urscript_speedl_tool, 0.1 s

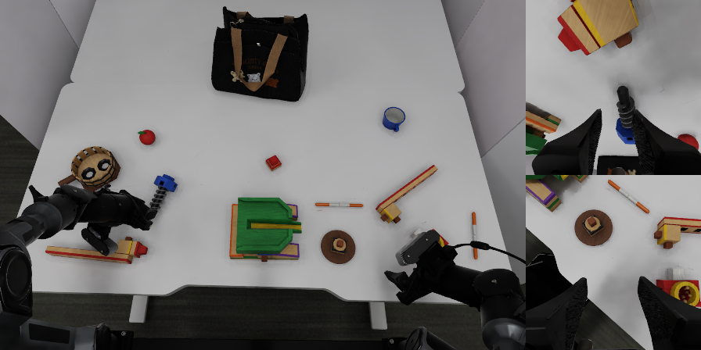R 285 744 163, -31 87 39, 77 -1 63, 59. L -271 789 301, 34 88 32, -80 9 60, 35. Camera 848, 0 90 45, 100 0 0

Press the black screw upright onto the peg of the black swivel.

speedl(in_tool([0.000, 0.000, 0.000, 0.00, 0.00, 0.00]), a=5) # right
rq_move(105) # right
speedl(in_tool([0.005, 0.031, 0.003, -0.03, 0.01, -0.44]), a=5) # left
rq_move(168) # left
